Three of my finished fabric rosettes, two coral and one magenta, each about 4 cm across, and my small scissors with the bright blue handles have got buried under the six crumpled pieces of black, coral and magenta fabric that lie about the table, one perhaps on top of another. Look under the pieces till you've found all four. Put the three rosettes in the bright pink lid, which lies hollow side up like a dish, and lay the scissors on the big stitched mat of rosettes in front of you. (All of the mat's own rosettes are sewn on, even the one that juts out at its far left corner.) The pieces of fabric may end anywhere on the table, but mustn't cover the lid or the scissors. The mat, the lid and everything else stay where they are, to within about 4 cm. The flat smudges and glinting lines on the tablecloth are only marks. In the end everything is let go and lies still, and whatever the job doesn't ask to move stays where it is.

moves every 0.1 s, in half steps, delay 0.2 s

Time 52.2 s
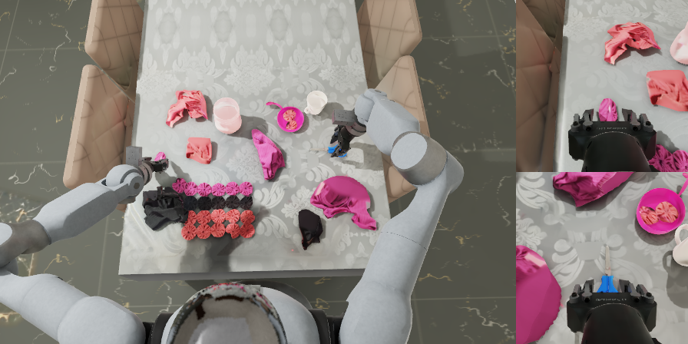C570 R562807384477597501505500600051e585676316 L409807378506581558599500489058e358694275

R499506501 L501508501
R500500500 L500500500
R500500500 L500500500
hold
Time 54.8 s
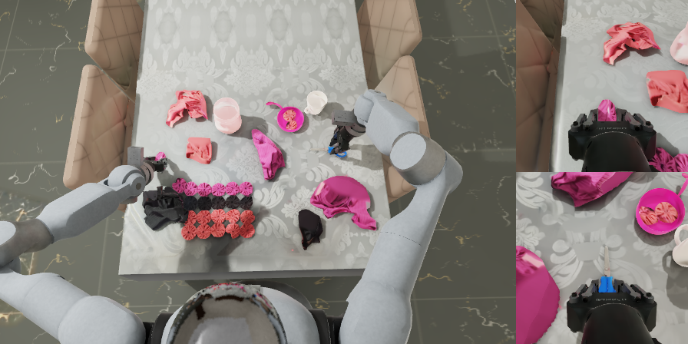C570 R561808385477597502505500600029e585676316 L410809379507581559599500489037e358695276

R501500501500500500488 L497502497499500501488
R501500501500500500494 L497502497499498501488
R501500501500500500494 L499502499500498500488
R500500500500500500494 L501502499500500500494
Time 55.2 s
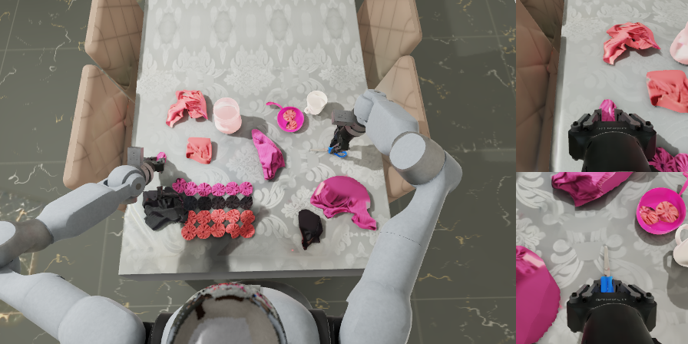C570 R562808384477597501505500600023e584676316 L410809379506581559599501489025e358695276

R500500500500500500504 L501502499500500500494
R500478500 L501478496500500500494
R500456500 L500456494500500500504
R500430506 L504426501
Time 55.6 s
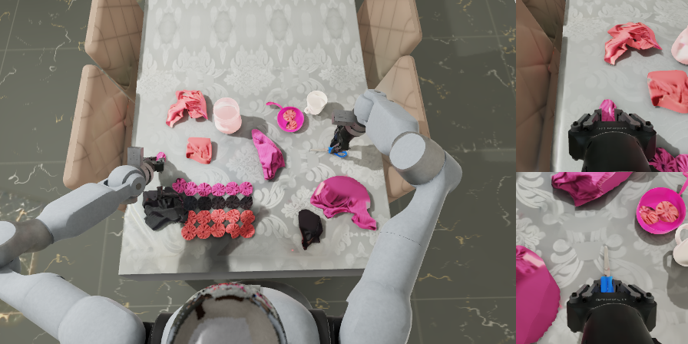C570 R562808384477597501505500600023e585675316 L409808379506581558599501489025e358694275

R499418507 L510410504
R497446506 L512438505
R497480503e512492492 L513474506
R499498499e511504494 L511494502
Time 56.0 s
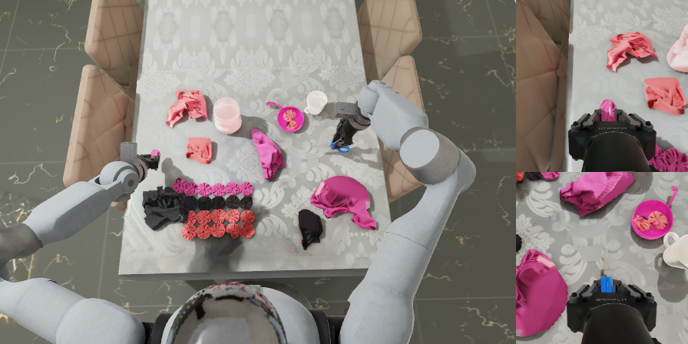C570 R562796385477597501505500600023e587668314 L408797377505581558599501490025e355691271

R494498500 L507494504
R496496502 L507494504
R499496501 L507494504
L507494504
